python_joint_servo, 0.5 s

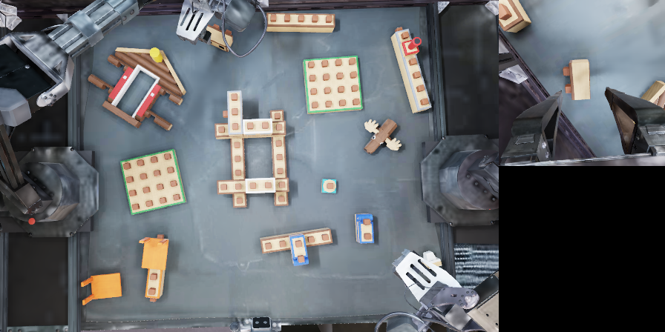R joints 44 -17 36 0 70 1, -178 -291 140, -1 -1 -100, -71 -70 1, 57. L joints 48 33 -16 -12 70 76, 352 92 73, -9 -18 -98, -90 45 0, 57. Camera -8 15 856, 7 1 -100, -3 -100 -1
right.servo_j([0.772, -0.296, 0.622, -0.001, 1.224, 0.013])
right.gripper.move(0.057)
left.servo_j([0.832, 0.574, -0.286, -0.210, 1.226, 1.334])
left.gripper.move(0.057)

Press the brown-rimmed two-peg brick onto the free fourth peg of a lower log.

right.gripper.move(0.058)
left.servo_j([0.839, 0.588, -0.275, -0.221, 1.196, 1.353])
left.gripper.move(0.058)
